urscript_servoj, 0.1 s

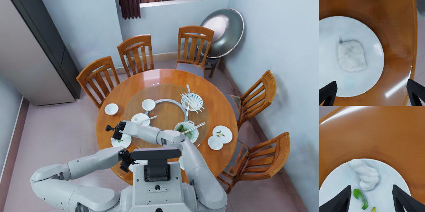R joints -60 6 95 50 -48 -43 20, 576 316 68, 10 42 -90, 97 -23 0, 55. L joints 46 64 -88 -121 -15 22 61, 316 181 96, -12 -17 -98, -82 57 0, 89. Camera -82 3 1459, 56 -3 -83, -6 -100 0
servoj([-1.0558, 0.1002, 1.6562, 0.8780, -0.8379, -0.7480, 0.3514]) # right
rq_move(100) # right
servoj([0.8041, 1.1247, -1.5369, -2.1175, -0.2613, 0.3839, 1.0720]) # left
rq_move(4) # left

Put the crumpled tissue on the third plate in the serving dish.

servoj([-1.0246, 0.1403, 1.6806, 0.7955, -0.8249, -0.6995, 0.3611]) # right
rq_move(96) # right
servoj([0.8093, 1.1216, -1.5332, -2.1114, -0.2542, 0.3740, 1.0789]) # left
rq_move(1) # left
